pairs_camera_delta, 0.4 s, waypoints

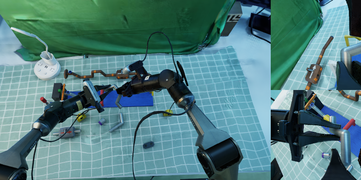R -52 -4 752, -76 15 64, 56 -37 74, 33. L -111 -5 779, 75 -38 53, 44 90 3, 14. Camera 902, 2 -43 -90

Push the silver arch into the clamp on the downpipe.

R: position x=-15 y=-3 z=+14 rotation rx=+1.0 ry=-0.1 rz=+1.2 grip=-1 | L: grip=-14
